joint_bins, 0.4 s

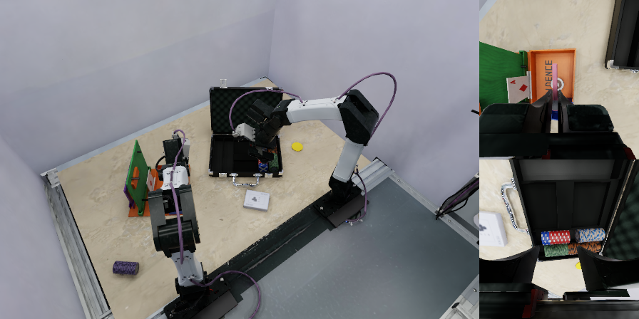R joints 24 92 62 -40 -5 -30, 300 -177 84, 27 22 -94, 79 -60 9, 85. L joints -23 95 58 -11 -4 15, 389 165 91, 64 -19 -74, -51 -83 -23, 9. Camera -248 336 980, 50 -36 -78, -58 -82 1

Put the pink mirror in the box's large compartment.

128 129 129 127 129 129 255 149 129 116 140 133 148 0
